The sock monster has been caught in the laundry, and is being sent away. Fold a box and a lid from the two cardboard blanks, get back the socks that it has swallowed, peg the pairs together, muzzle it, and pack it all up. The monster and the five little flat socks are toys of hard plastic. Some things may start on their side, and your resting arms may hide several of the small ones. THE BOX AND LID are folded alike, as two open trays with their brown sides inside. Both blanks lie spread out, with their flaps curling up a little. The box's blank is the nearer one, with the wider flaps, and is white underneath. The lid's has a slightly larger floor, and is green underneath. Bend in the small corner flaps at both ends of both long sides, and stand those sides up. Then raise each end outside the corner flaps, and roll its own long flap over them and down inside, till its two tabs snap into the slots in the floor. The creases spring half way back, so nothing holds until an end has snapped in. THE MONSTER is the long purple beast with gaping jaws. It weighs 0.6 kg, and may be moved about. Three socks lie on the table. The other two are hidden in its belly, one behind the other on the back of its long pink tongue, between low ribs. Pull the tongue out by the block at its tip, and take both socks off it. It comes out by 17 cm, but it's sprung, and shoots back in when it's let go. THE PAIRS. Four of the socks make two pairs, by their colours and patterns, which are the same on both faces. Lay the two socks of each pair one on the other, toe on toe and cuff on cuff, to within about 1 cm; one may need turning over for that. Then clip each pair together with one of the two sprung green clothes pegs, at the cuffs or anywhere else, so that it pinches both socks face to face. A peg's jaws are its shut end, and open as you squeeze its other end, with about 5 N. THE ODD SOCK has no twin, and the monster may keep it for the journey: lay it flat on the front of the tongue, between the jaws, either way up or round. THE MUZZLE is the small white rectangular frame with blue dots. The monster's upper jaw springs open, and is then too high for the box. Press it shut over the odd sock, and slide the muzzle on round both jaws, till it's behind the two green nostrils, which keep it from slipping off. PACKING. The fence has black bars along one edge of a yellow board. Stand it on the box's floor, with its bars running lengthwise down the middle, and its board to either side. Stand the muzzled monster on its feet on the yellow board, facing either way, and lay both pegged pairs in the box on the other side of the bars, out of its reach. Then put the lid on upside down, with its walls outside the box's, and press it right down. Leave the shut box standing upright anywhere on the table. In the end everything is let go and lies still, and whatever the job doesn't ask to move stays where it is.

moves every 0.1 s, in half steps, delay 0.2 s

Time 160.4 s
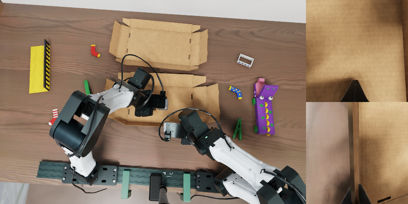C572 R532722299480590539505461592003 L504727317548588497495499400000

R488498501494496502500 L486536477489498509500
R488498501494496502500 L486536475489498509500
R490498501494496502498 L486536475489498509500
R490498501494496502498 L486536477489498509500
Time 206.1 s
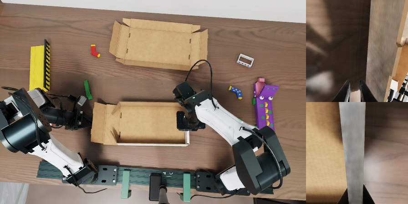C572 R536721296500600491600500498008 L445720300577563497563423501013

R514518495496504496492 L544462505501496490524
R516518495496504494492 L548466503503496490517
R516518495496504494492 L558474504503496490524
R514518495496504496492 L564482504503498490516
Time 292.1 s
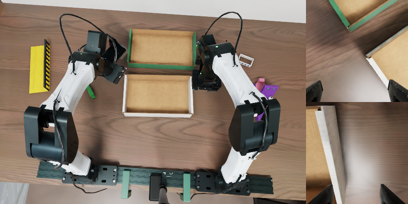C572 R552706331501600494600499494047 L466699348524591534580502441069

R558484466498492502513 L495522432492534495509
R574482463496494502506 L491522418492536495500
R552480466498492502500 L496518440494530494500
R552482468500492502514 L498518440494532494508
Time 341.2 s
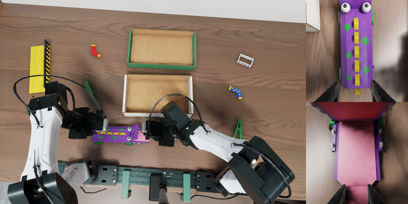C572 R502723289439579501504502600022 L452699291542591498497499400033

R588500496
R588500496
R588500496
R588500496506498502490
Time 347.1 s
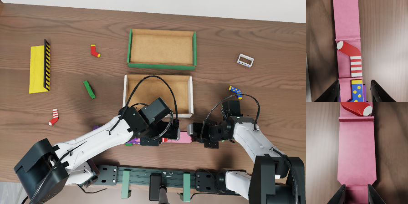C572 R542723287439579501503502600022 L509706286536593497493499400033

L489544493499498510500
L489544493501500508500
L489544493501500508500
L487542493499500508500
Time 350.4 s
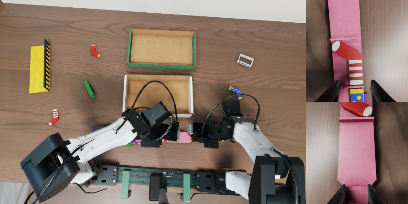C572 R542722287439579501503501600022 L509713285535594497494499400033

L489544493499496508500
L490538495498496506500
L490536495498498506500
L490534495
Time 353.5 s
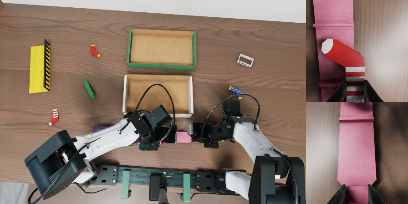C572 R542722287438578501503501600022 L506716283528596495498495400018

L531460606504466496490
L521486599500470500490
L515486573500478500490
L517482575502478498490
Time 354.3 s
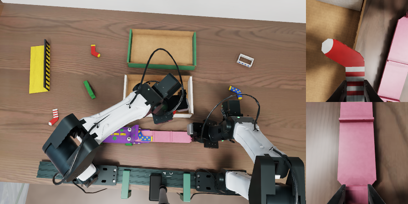C572 R542722287438578501503501600022 L516706309531595506524498403018

L518484583502476498490
L521484599504474498490
L513486579502478498490
L511504571502480498490
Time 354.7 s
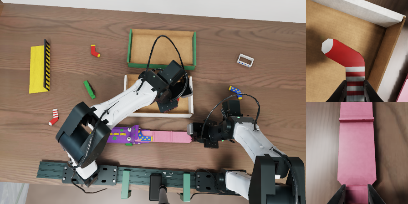C572 R542722287438578501503501600022 L520706320530595509534498406018

L511520571502480498490
L508520562502482500490
L503534544504488500490
L502538530506492496490
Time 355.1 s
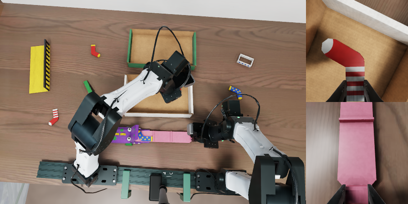C572 R542722287438578501503501600022 L522710329529595511542497409018

L497536520504496498490
L484550505496496502490
L484550505
L486544507
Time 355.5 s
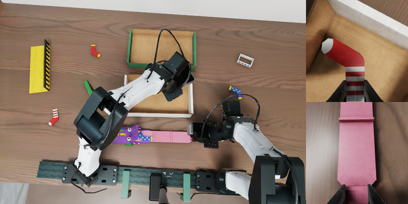C572 R542722287438579501503501600022 L524715333530594515545499411018

L486536507
L489530509
L489522509
L489522509
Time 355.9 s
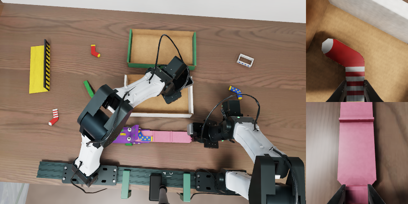C572 R542722287438579501503501600022 L524722333530594514545499411018

L489522509
L489522509
L486524507
L486518507
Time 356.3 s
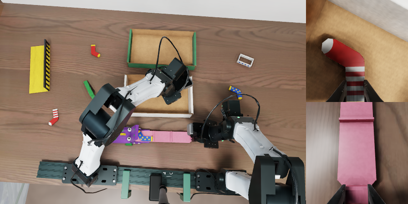C572 R542722287438579501503501600022 L524725333530594514545499411018

L486512507
L489506509
L489504511
L489504511
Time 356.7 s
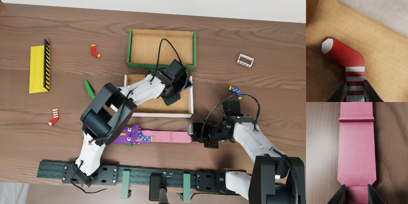C572 R542722287438579501503501600022 L524727333530594514545499411018

L489504511
L491504511
L491504509
L491504509
L493504509
L492504507
L492504507
L494504506
L492504507
L494504506
L494504506
L494504506
L494504506
L494504506
L494504506
L494504506
L494504506
L494504506
L494504504
L496504504
L498504502
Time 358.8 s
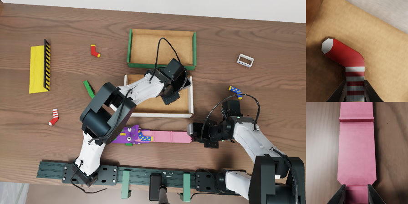C572 R542722287439579501503501600022 L523727334530594514546499411018

L498504502
L498504502
L498504502500500502519
L498504502500500502519
L498504502500500502516
L496502504
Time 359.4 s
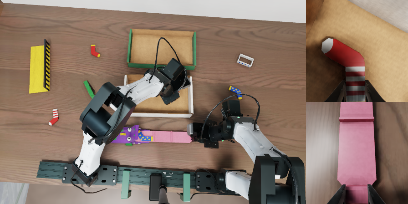C572 R542722287439579501503501600022 L523727334530594513546498411028

L496502504
L496502504
L496492504
L496484504
L498470504
L500456504
L507428508
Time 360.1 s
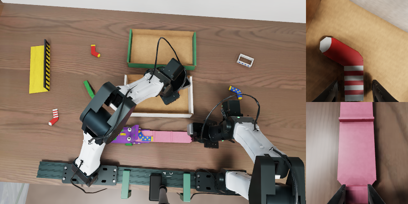C572 R542722287439579501503501600022 L522727333529595512546497411036

L513398511508500493500
L510380499510506495500
L505368486510510497500
L498388464510518503500
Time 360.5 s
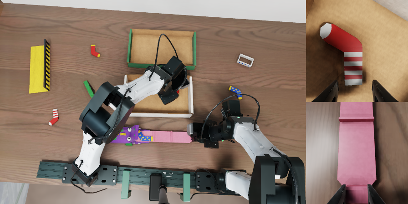C572 R542722287439579501503501600022 L520724331524597508547496412036

L491414449511524507500
L492440442509528509500
L483456429505530514500
L473466420503532518500
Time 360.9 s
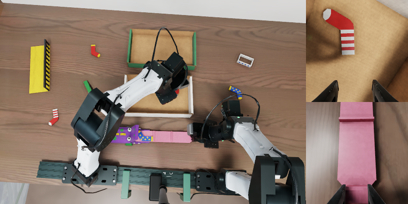C572 R542722287439579501503501600022 L516713326518598506544498410036

L475468426503530516500
L475466426503530516500
L471466424503530516500
L473468426503528514500
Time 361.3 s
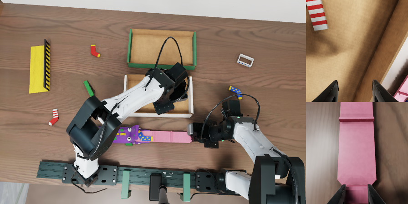C572 R542722287439579501503501600022 L511712315507600502532499405036

L473468426503530514500
L469470422501530516500
L471474428501528516500
L471476432501528514500
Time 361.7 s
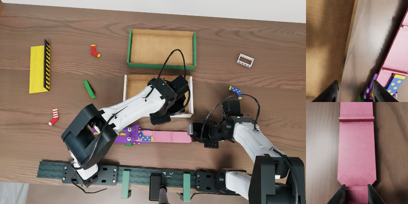C572 R542722287439579501503501600022 L505711304495600499521500402036

L472476436501526514500
L474476438501524512500
L481478449501520508500
L488490465502516504500
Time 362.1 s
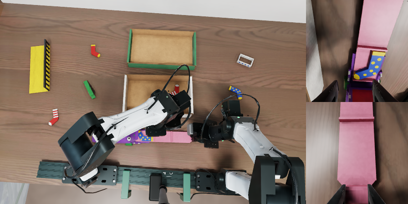C572 R542722287439579501503501600022 L500710293483598497509499400036

L490500475502512500500
L495504480502510498500
L499502484504508496500
L503500486504508496500
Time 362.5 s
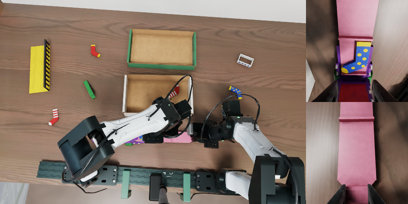C572 R542722287439579501503501600022 L497711288477597497504498400036

L501500486502508496500
L501502486502508496500
L501504486502508496500
L501500486502508496500
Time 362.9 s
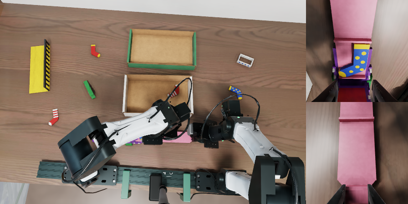C572 R542722287439579501503501600022 L497714288477597498503498400036

L503494488502508498500
L503490488502506498500
L505490490502506496500
L505490492502506496500
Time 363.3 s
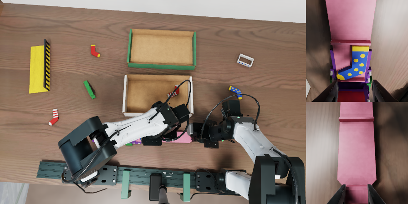C572 R542722287439579501503501600022 L496715287476597498503499400036

L505490490500506496500
L505490490500506496500
L505490492502506496500
L505490492502506496500
L505490490500506496500
L505490490500506496500
L505490492502506496500
L505490492502506496500
L505490490502506496500
L505490490500506496500
L505490490500506496500
L505490492502506496500
L505490492502506496500
L505490490502506496500
L505490490500506496500
L505490490500506496500
L505490492502506496500
L505490492502506496500
L505490490500506496500
L505490490500506496500
L507506491502508496500
L509518491502508496500
L505524490500508498500
L499524486498508500500
L499518486498508500500
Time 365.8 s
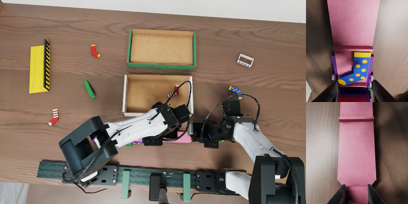C572 R542722287439579501503501600022 L497717287478598499502500400036

L501514486498508500500
L501514488500508498500
L501510488500508498500
L501510486498508500500
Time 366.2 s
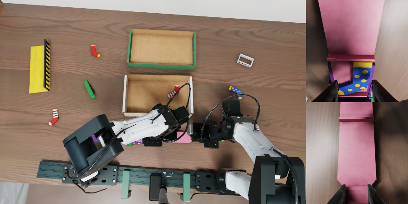C572 R542722287439579501503501600022 L497721287477597499502499400036

L503510488498508500500
L503508488500508498500
L501502488500508498500
L501498488500508498500
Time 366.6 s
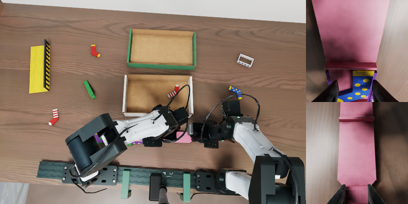C572 R542722287439579501503501600022 L497723287477597499502499400036

L501498488500508498500
L501498488500508498500
L501498488500508498500
L501498488498508498500
L501496488498508498500
L501496488498506498500
L501498488498506498500
